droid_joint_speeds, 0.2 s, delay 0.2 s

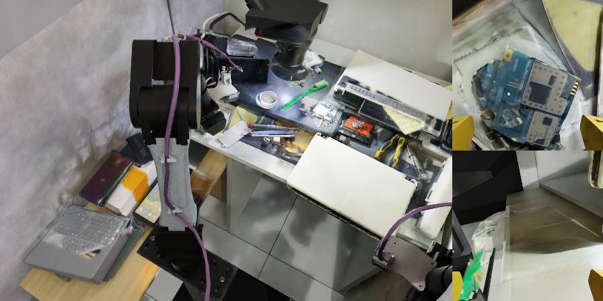R joints -33 54 47 -77 -4 -112, 126 -233 285, 13 0 -99, 98 -18 13, 93. L joints 28 112 75 -47 10 57, 342 316 186, 16 -11 -98, -49 -87 2, 78. Camera -118 2 868, 48 27 -83, 49 -87 0

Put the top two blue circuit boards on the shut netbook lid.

[0.00, 0.00, 0.00, 0.00, 0.00, 0.00, 0.00, 0.00, -0.01, -0.01, 0.00, 0.00, 0.00, 0.15]
